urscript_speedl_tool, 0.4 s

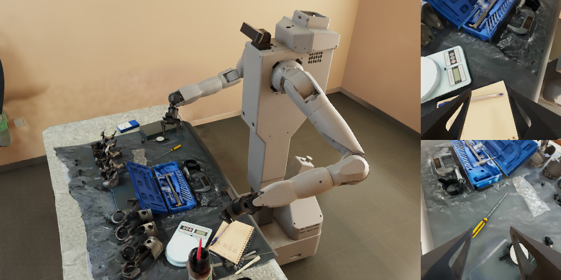R -235 1201 1821, -11 70 -71, -99 -3 12, 71. L 70 1208 1188, -51 74 44, 67 2 74, 69. Camera 1295, 0 56 83, 100 0 0

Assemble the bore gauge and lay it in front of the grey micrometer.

speedl(in_tool([-0.020, 0.039, -0.009, 0.30, -0.13, -0.32]), a=5) # right
rq_move(52) # right
speedl(in_tool([-0.012, -0.011, -0.013, -0.07, -0.03, 0.06]), a=5) # left
rq_move(57) # left
